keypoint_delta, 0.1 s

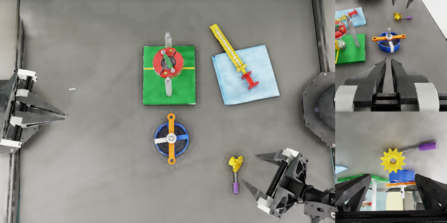R 196 743 -3, -57 75 34, -50 1 -87, 61. L -241 593 110, 92 36 -13, -13 -1 -99, 5. Camera 805, -3 98 20, 100 3 0

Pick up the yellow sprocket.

R492511504504499506497500499 L500500500501500504499500496
